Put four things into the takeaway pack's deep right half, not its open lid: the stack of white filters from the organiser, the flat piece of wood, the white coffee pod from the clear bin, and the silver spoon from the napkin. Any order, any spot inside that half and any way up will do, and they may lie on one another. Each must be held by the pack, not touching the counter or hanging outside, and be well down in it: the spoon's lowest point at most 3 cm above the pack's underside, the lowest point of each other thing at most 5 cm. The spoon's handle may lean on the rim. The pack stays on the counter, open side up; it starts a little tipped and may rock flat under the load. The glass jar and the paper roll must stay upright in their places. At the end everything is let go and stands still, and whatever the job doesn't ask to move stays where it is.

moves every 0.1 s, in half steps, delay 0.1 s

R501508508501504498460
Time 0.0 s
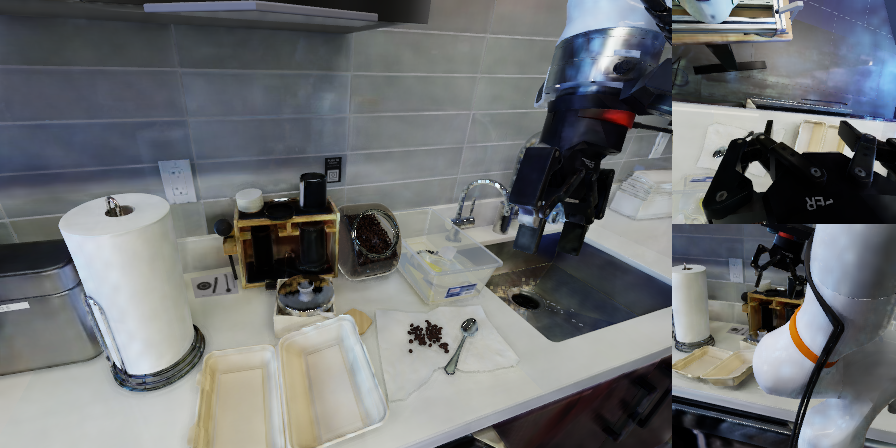C528 R558549329485594470414473456088e649469263

R504518517503510497460
R509536536505520494460
R515552551506530492460
R522566565507538488468
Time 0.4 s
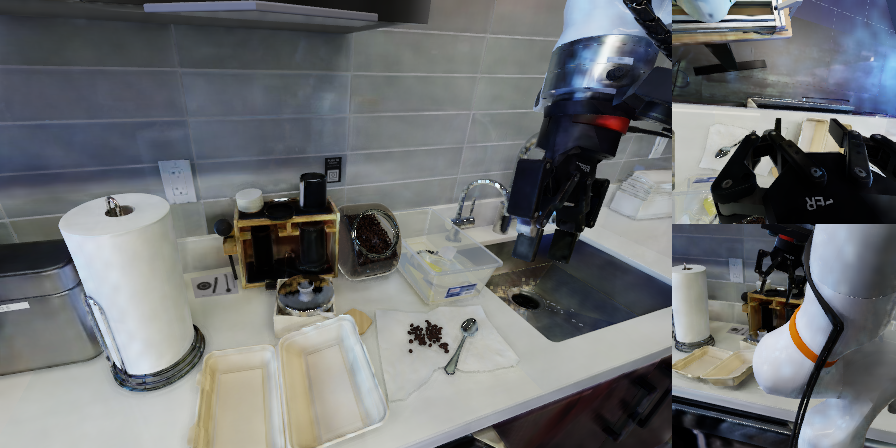C528 R558551332485594471412474460063e648469264

R524572572509542486477
R520562561507536488486
R518562559507536488495
R519562562509538486500
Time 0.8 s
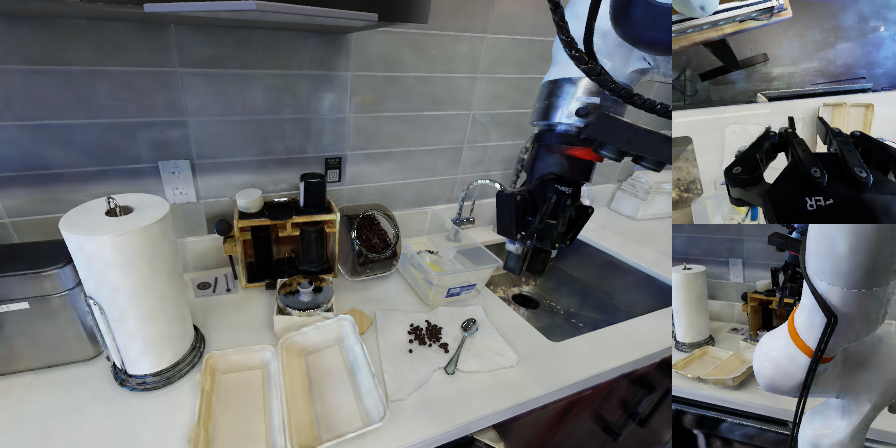C528 R561559340484596476406478475035e645468266

R517554555510534488500
R518558556509536486500
R519562562509538486500
R517554555507534488500
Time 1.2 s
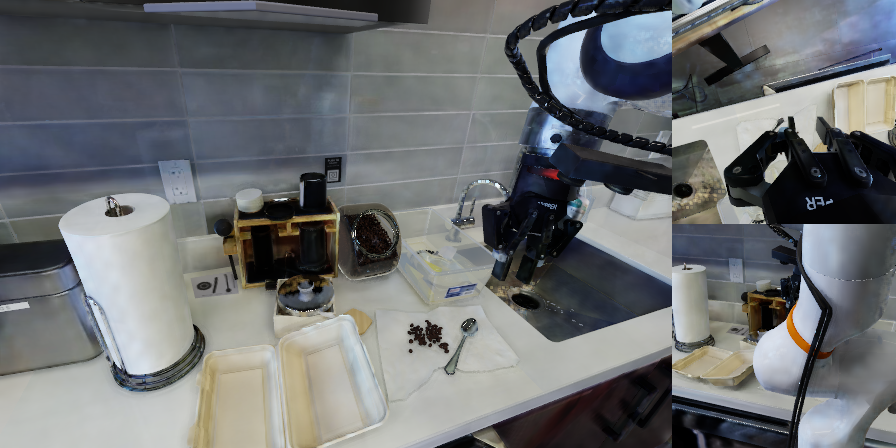C528 R563568348486597481402484490035e641467269

R518560559507534488500
R520564563509538486500
R518556556507534488500
R518560556509534486500
